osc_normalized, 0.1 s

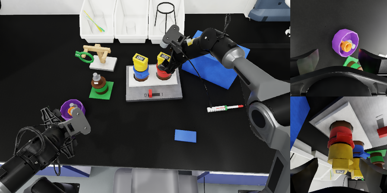R 471 -34 123, 35 54 -76, -86 50 -4, 85. L 205 306 98, 56 22 -80, 69 42 60, 78. Camera -9 4 697, 48 6 -87, 4 -100 -4

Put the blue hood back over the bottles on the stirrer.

[-0.059, -0.077, 0.016, -0.052, 0.052, -0.075, -1.00, 0.000, 0.000, 0.000, 0.000, 0.000, 0.000, -0.84]
